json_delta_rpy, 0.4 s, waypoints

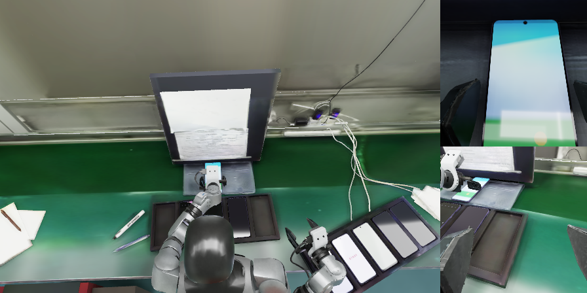R 168 -276 171, 88 39 -26, 39 -92 -7, 80. L 429 22 31, 79 4 -62, 3 -100 -2, 79. Camera -113 -19 1086, 56 1 -83, -1 -100 -2

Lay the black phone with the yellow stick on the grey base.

{"left": {"position": {"x": -8.5, "y": 3.9, "z": 23.4}, "rotation": {"roll": -0.4, "pitch": -0.6, "yaw": -0.1}, "grip": 1.00}}
